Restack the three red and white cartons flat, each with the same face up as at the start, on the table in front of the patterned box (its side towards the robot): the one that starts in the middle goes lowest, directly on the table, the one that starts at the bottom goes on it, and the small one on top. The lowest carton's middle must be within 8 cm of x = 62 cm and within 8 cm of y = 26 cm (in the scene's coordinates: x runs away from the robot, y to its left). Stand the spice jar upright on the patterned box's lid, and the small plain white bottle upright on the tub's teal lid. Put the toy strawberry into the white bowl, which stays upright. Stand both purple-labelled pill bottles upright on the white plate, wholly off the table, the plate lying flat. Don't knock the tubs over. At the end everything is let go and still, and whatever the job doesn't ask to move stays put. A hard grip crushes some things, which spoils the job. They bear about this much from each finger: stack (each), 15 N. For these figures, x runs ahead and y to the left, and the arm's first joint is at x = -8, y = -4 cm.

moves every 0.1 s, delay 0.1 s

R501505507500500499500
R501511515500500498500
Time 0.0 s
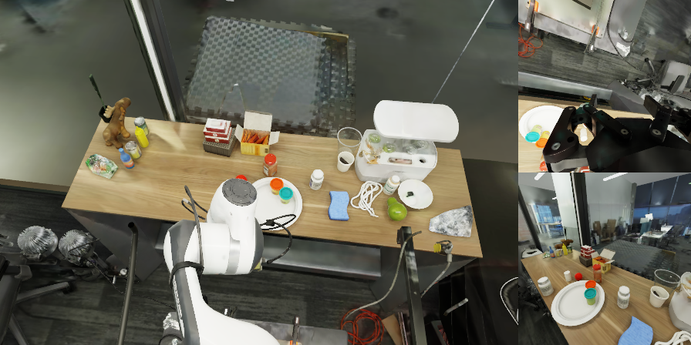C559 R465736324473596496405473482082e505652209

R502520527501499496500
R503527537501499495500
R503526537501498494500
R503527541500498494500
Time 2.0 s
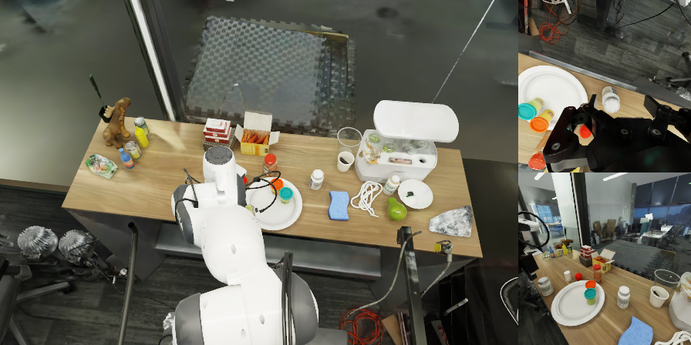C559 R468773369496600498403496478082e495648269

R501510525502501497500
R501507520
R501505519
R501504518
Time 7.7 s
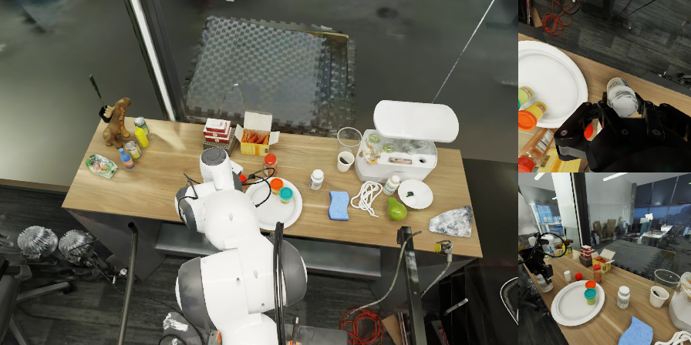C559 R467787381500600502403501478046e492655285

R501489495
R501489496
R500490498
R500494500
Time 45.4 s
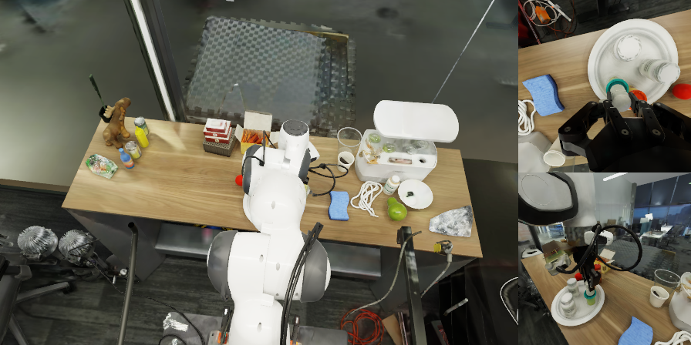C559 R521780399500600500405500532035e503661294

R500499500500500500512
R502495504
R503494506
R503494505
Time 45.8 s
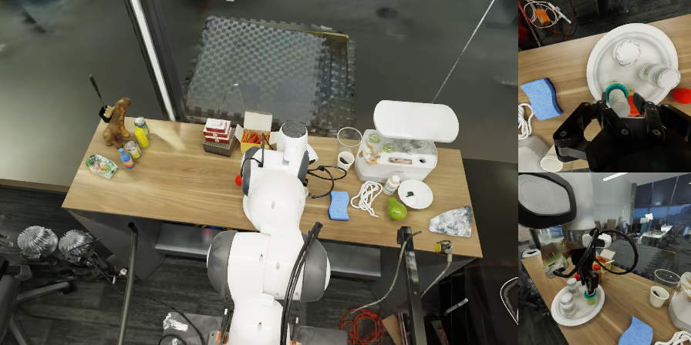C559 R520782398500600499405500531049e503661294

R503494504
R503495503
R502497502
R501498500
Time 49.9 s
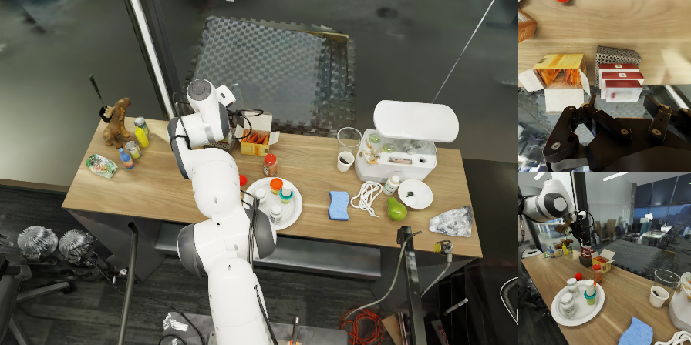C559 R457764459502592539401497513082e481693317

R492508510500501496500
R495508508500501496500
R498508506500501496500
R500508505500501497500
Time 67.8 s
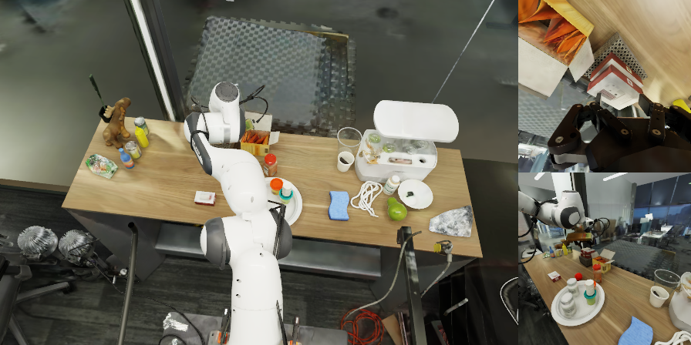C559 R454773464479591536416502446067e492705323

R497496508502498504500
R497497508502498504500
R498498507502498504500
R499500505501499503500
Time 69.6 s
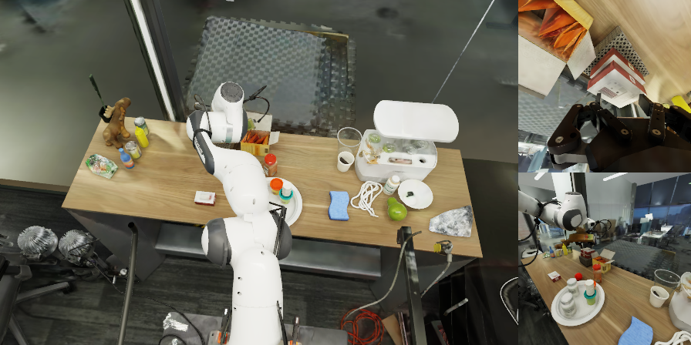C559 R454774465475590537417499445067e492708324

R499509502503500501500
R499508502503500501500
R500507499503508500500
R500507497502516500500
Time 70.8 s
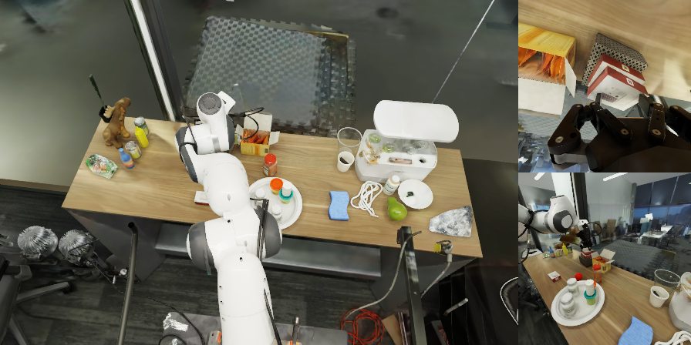C559 R453775464492589546401498485067e485700320

R507503493500507498500
R507499494500505498500
R507495494500501498500
R507491494501499498500
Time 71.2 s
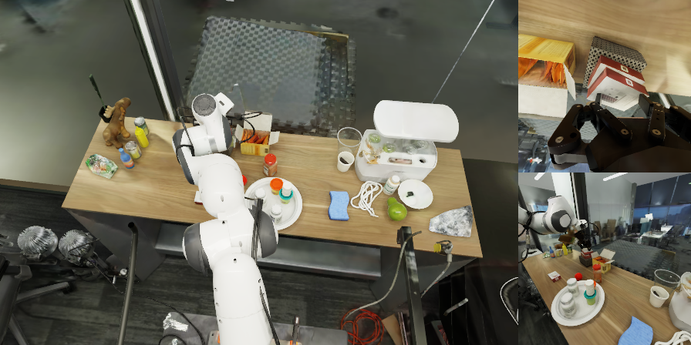C559 R453775464496589546400498495067e483699320

R507491494501492498500
R506490494501486499500
R505490495502481500500
R503491495503478501500
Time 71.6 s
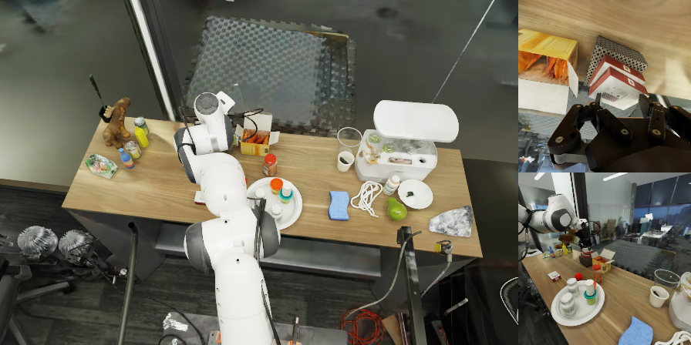C559 R454773463494589546401500487067e484698320

R501492496503476501512
R499493496504475501512
R498494496504475501510
R498495496504475502500
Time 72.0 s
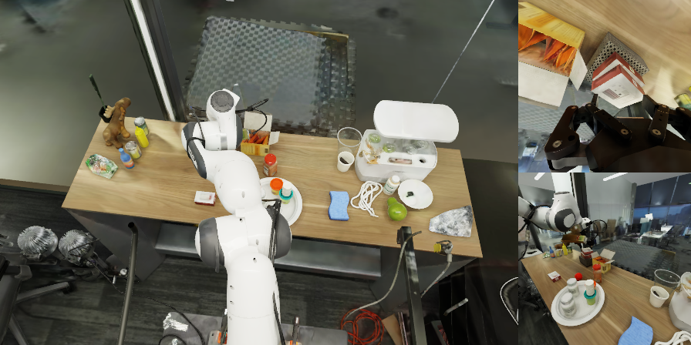C559 R455772463482588544407499464078e491696320

R498496496503475502500
R498498496503475501500
R498500498502475501500
R498501500503475501500
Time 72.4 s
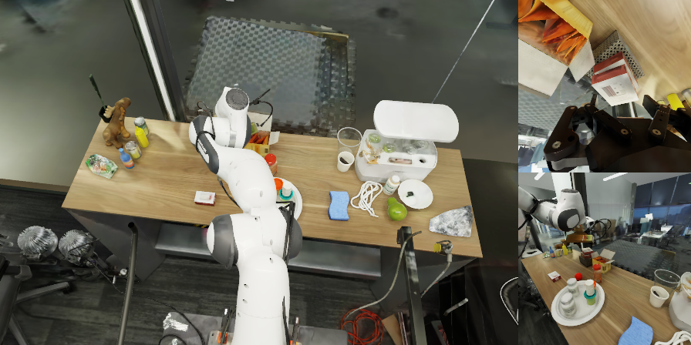C559 R455770462472587541417499444079e497696320

R497501503503478502500
R498501506503481502500
R498502507502484502500
R498502508502487502500
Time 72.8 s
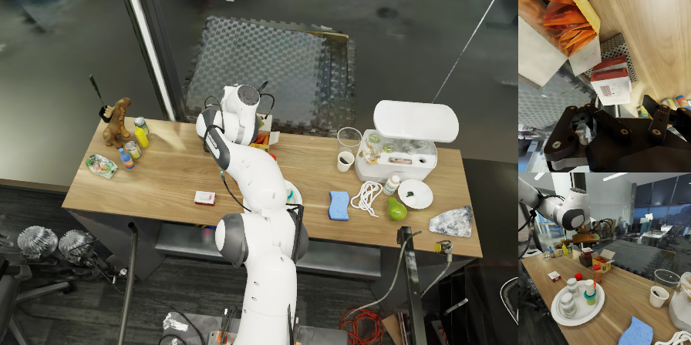C559 R455770460462586533434499425079e501699322

R498502508502492502500
R498502508502496502500
R498502507
R498501506
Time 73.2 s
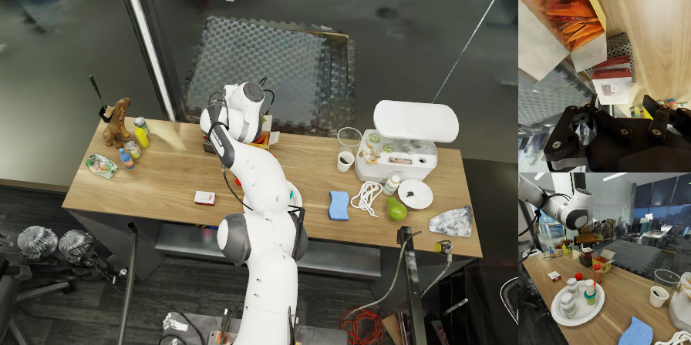C559 R455770460458586530441499419079e501703323

R498501505
R499501505
R499501503
R498501502
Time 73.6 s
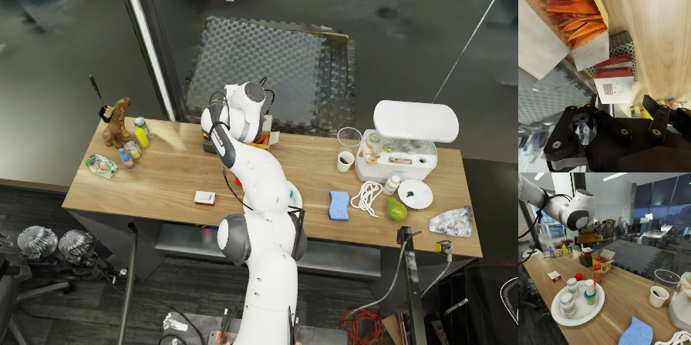C559 R455770461457585530441499419079e501705323

R498500501
hold
hold
hold
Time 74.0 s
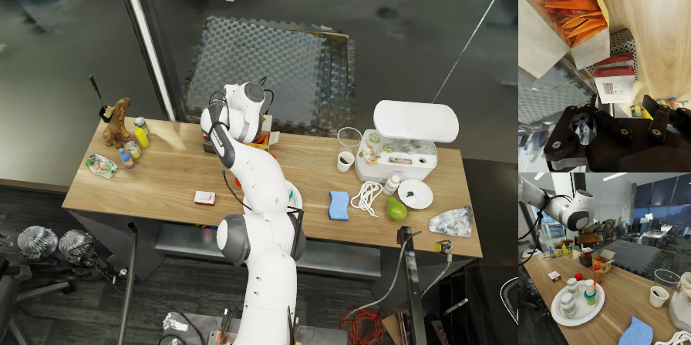C559 R454771462457585531441499419079e500706324

hold
R502501499
R502501499
R502501499
R502501499
R502501500499503499500
R501501500499506499500
R500501501498513498500
R498501502498518497500
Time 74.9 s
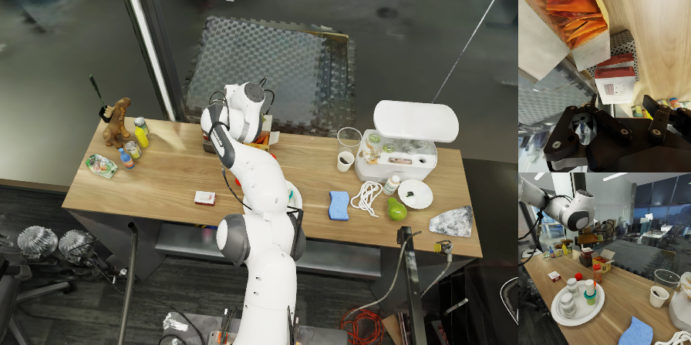C559 R455771462458585531439499420079e500706324

R497500504498522496500
R498499503498524496500
R500498502497526495500
R503498501497527495500
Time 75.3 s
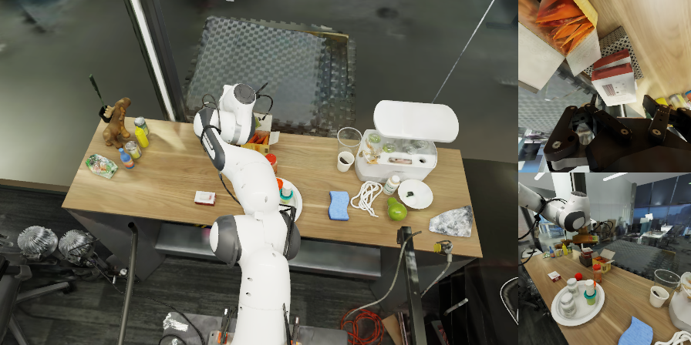C559 R453772464465587535425497434079e496705323

R504499501497527495488
R505499502498527495488
R505500502498526495490
R505500503499524495500
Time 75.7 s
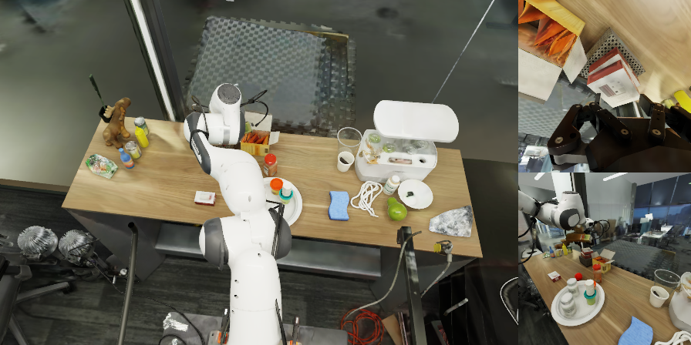C559 R453772464477590538411497455068e490704323

R505499503500519496500
R505498503500515497500
R506498503500510497500
R507498503500507498500
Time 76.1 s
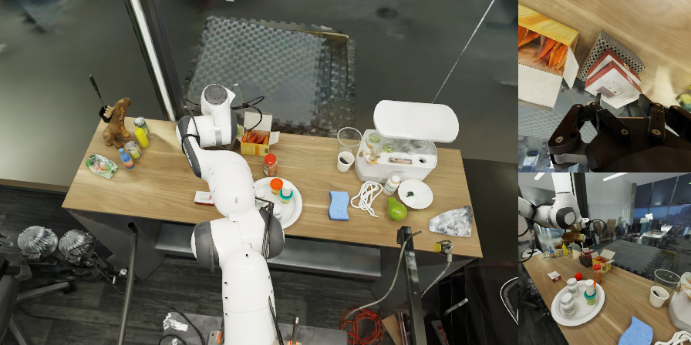C559 R452773464486591540404498471067e486704322

R507500502500504498500
R506501501500503498500
R506502501500502498500
R505503501500502498500
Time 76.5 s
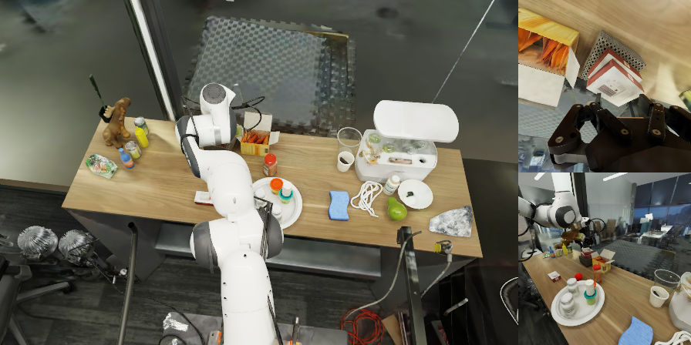C559 R453772465488591540403499474067e486704322

R504502501
R502502501
R501502501
hold
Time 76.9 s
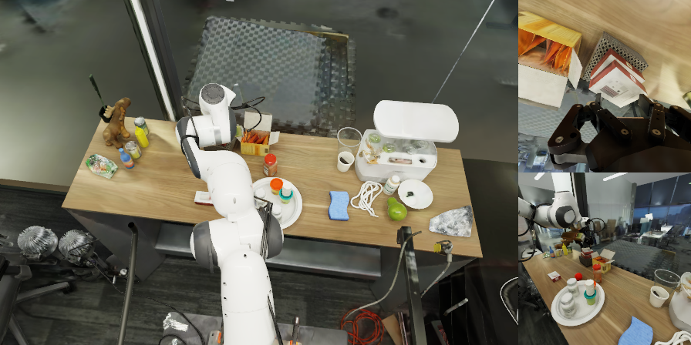C559 R454772465490591540403500476067e486704322

hold
hold
R500505500
R500510500500498500500
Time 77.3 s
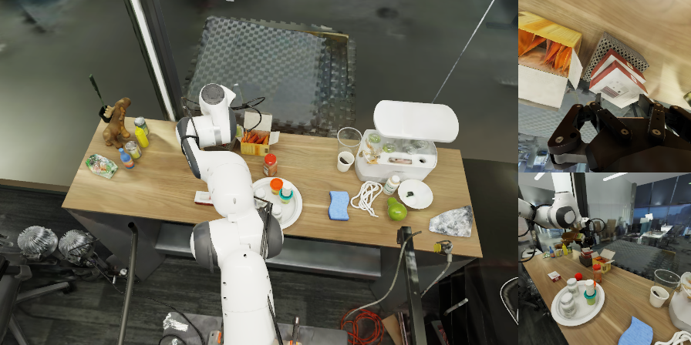C559 R454773465490591540403500476067e486705322

R500513500
R500514501
R500511502
R499509501
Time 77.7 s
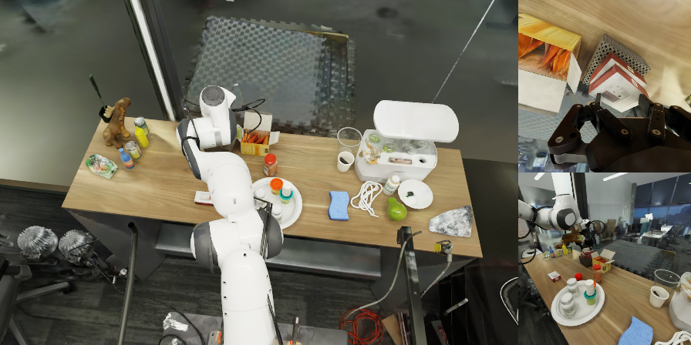C559 R454775465490591540403500476067e486706322

R500509500501501500500
R500508498501505500500
R500508496502508500500
R500508494502510500500
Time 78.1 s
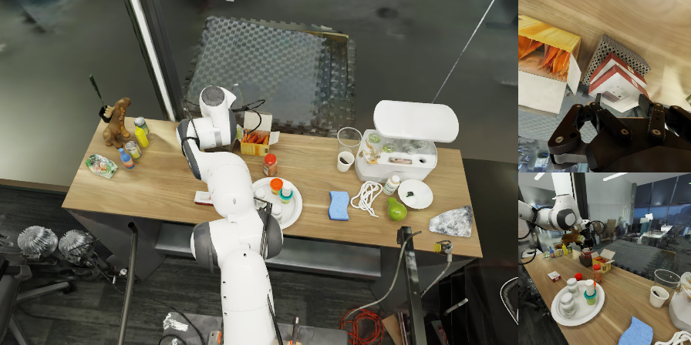C559 R454775465491591540402500478067e486706322

R500508492501511500500
R501508489500511500500
R501508488500508500500
R501508488499505500500
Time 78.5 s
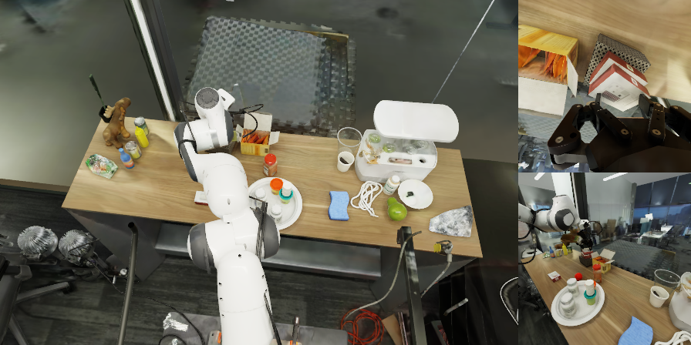C559 R454775465495590542401500488067e484705322

R501505488
R501501488
R501496489499498500500
R501493489500495500500
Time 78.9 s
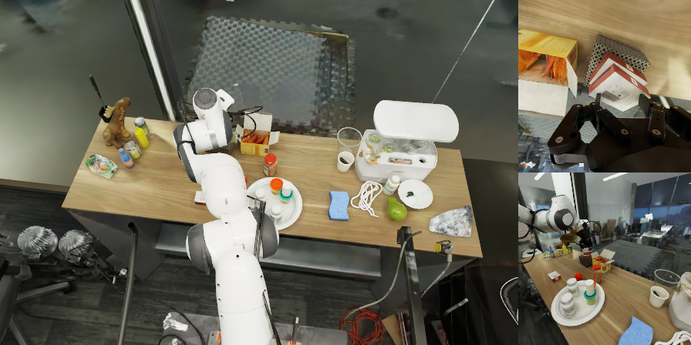C559 R454775465497590543400500491067e483705322

R500492489500488501500
R500491489501482501500
R500491490502476503500
R499491490503473504500
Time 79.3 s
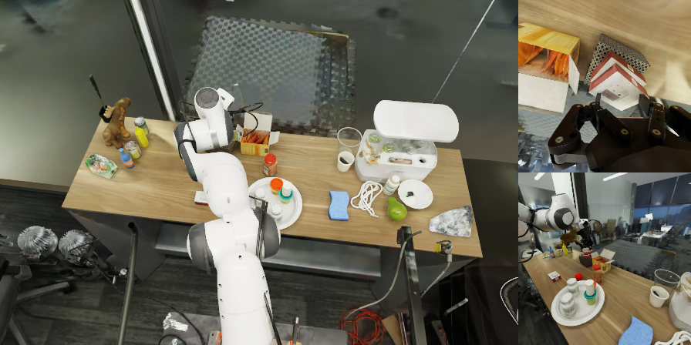C559 R454774465495590542401502485067e484703321

R498492490503472505512
R495492489504471505512
R493492489504471504510
R491491490505471504500
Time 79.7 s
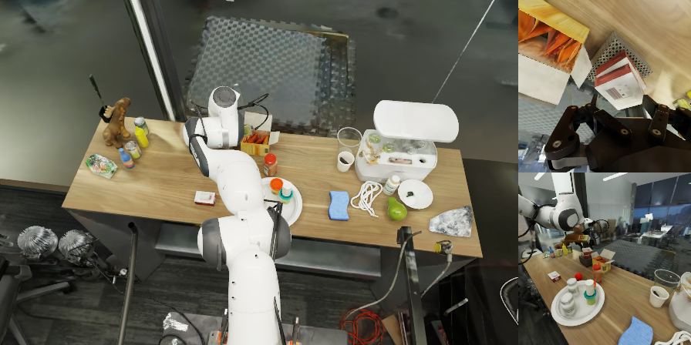C559 R456773465483590541408500461078e490702322

R490492490505471504500
R489493490504470504500
R489496490503472504500
R490496493503474505500
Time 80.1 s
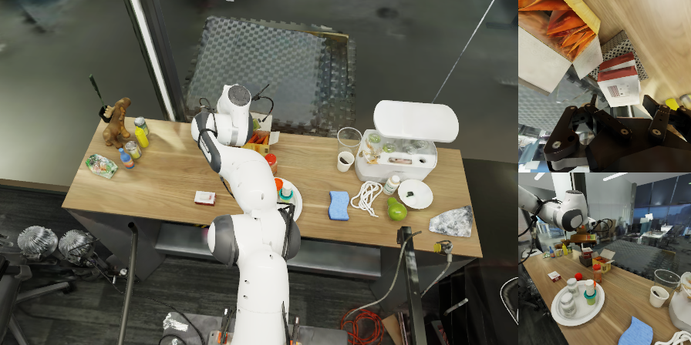C559 R456772464471588538421501438079e496701322

R489496496503479505500
R489495499503482505500
R488496500503487504500
R487495500502491504500
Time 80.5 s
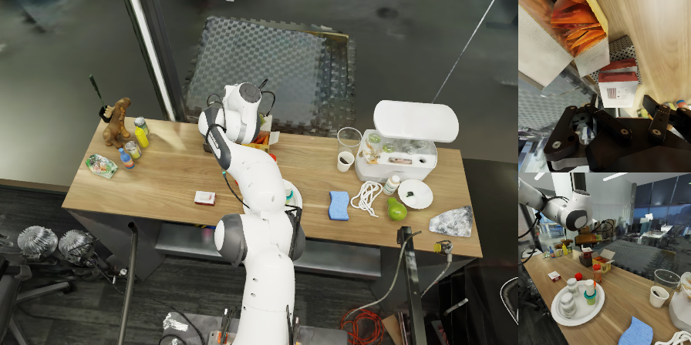C559 R457772462463587532436501423079e500704323

R487495500502494504500
R487494500502496504500
R487494500502496504500
R487494499502496504500
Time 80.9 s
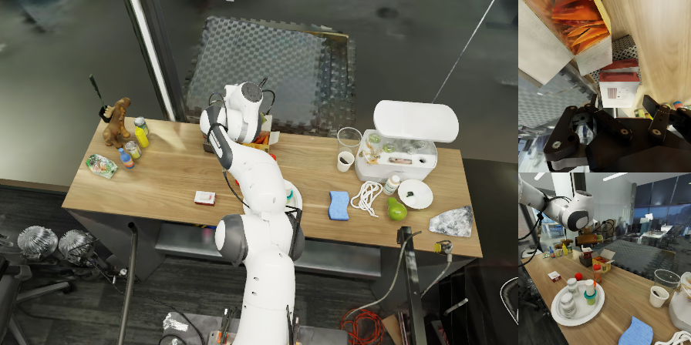C559 R456772462461587531439501421079e499706324

R490495499501497503500
R494497500
R498499500
hold
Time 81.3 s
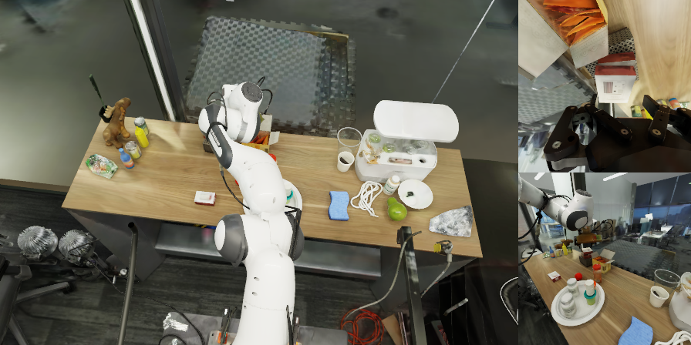C559 R453770462458585531441500419079e499706324

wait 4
R499499502501499502500
R498500504503499504500
R497500508505498506500
R496501511507497508500
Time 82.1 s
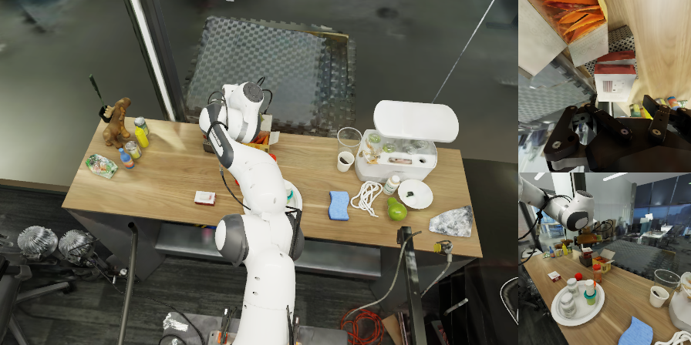C559 R453770462455584531442499418079e500707324

R496501513508498508500
R496501514507498507500
R497505511506500505500
R497509509505501503500
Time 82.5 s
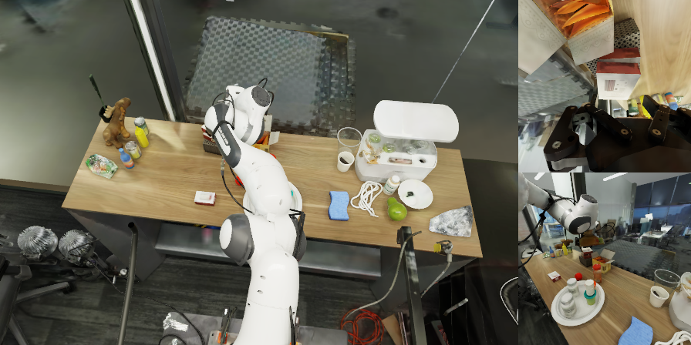C559 R452771463448579532446498416079e501709324

R497513507504501501500
R498515506503501500500
R498513506
R498511506503502500500
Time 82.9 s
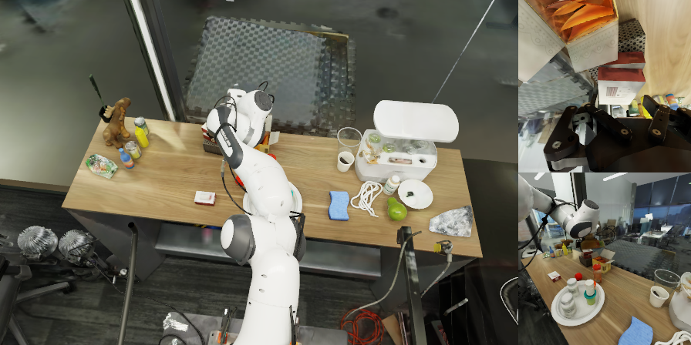C559 R452775464446578532446498416079e502712325

R498507507503502500500
R497504506503502500500
R497502506503501500486
R497500506503501500486
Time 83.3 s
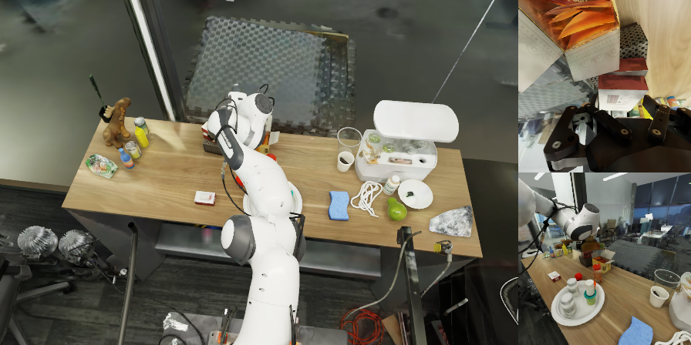C559 R452778464446578532446498416078e502713325

R497499506503501500488
R497499505503502500500
R496500505
R496500504
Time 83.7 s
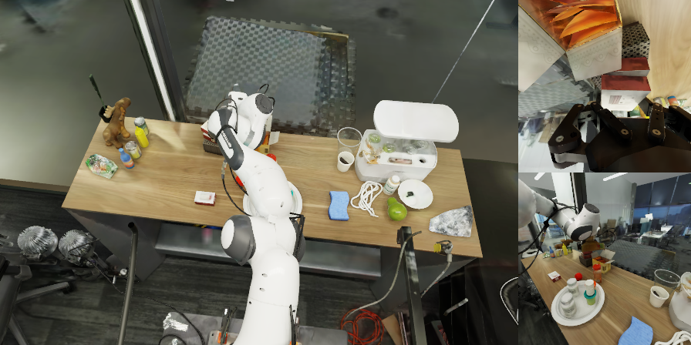C559 R452777465446577534446498416065e502714325

R497501502
hold
hold
R501501498
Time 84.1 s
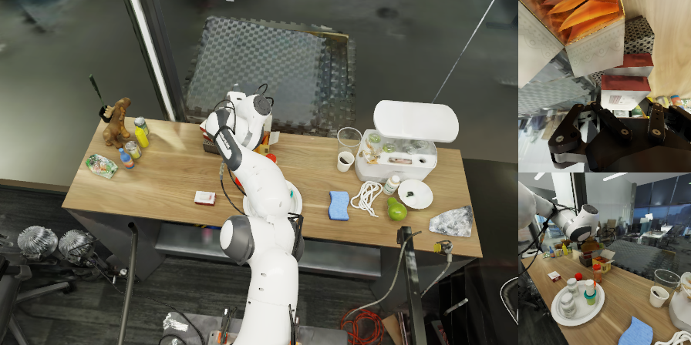C559 R451777466446576536445500417065e501714325

R501501498
R500492495
R499482492
R499475489
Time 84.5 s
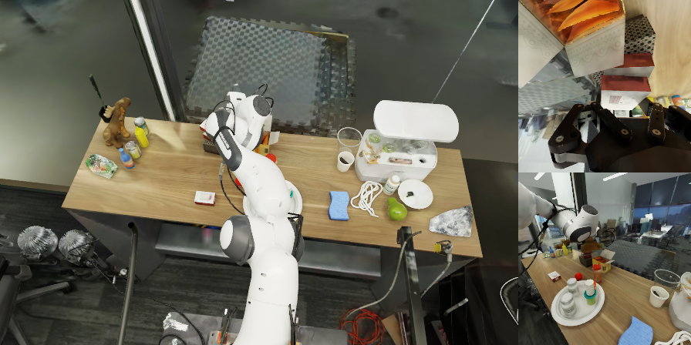C559 R451777466446576536444500417065e501713325

R499470486
R500476487
R501484488
R502492490
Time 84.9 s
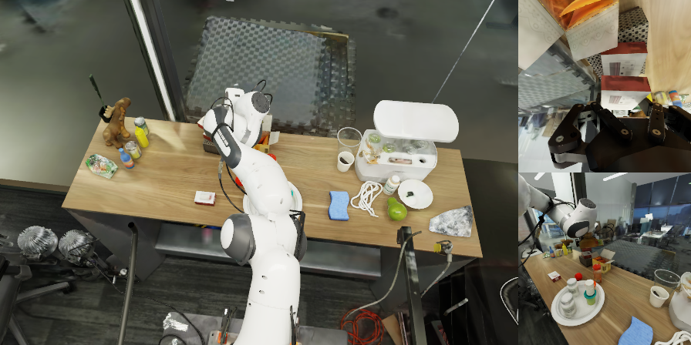C559 R450771465446576537445502416065e502709324

R502496492
R502497494
R501496495
R501495495
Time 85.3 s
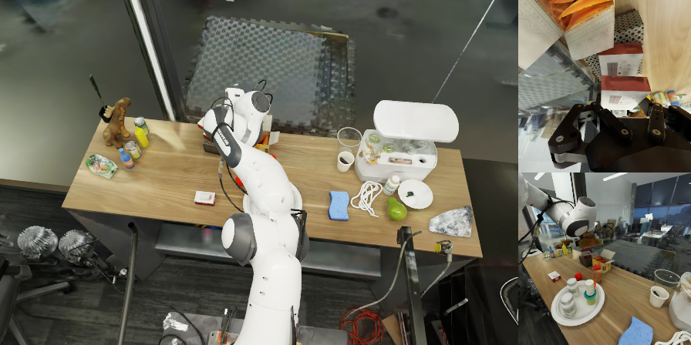C559 R450771464446576536445501416065e503706324

R500495496
R500497498
hold
hold
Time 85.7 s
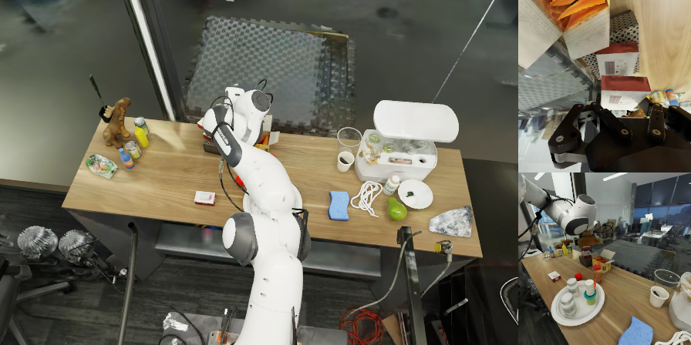C559 R450769463447577536445500417065e504704323

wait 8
R499501493
R497502484
R494504469
R492503455500501499500
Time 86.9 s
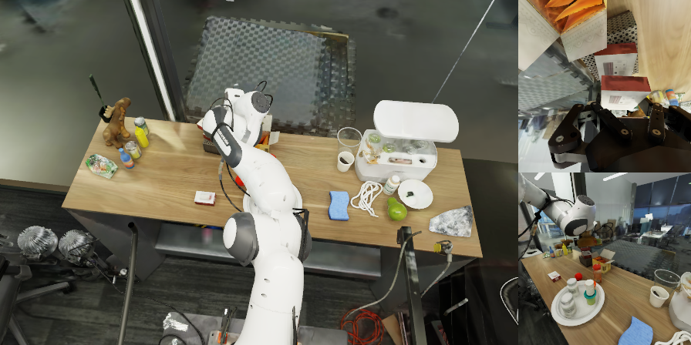C559 R450770462446576536444500417065e505703323

R494501454
R495500447
R496501442499500498500
R497503440
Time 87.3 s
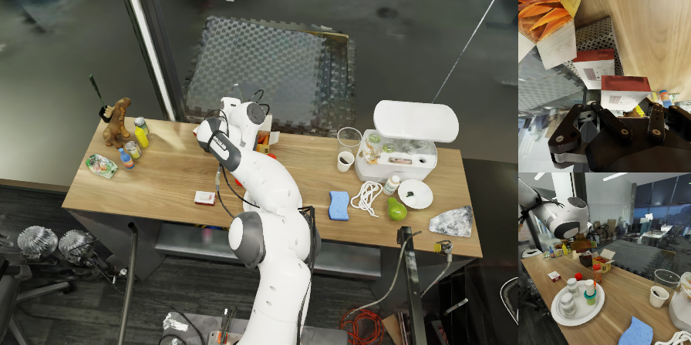C559 R446771453446576537442500418065e509693319

R497511439499500498500
R498517440
R499521444500501497500
R500529453
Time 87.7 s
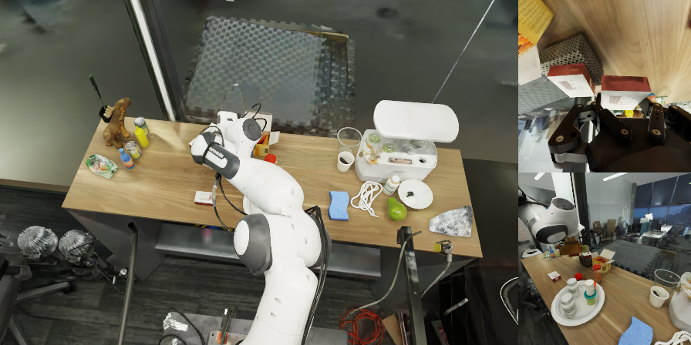C559 R444774441446576537442499419065e512685314

R501535462
R501537470
R502526480
R502523489
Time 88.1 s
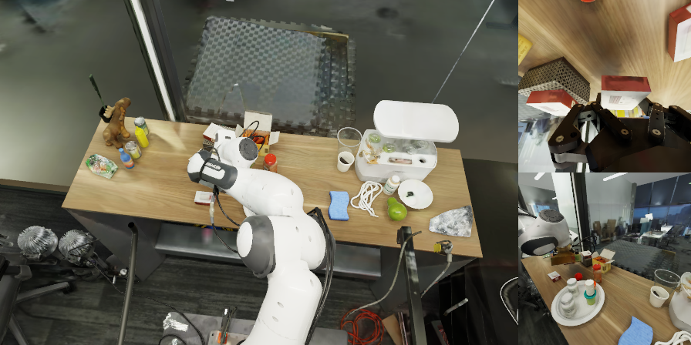C559 R443784430448577537441499420065e514682312

R501521496
R501521499
R500521501
R500519501
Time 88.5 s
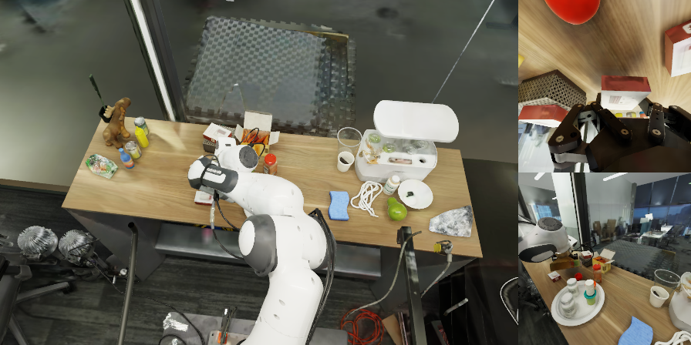C559 R444791427449578537441499420065e515684313

R501513502
R501511503
R501509504
R501510504
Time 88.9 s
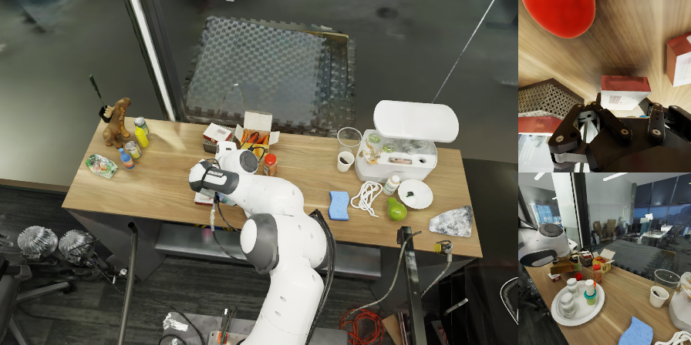C559 R444796426449577537441499420065e515687315

R501511505
R501511505
R501509506
R501506506
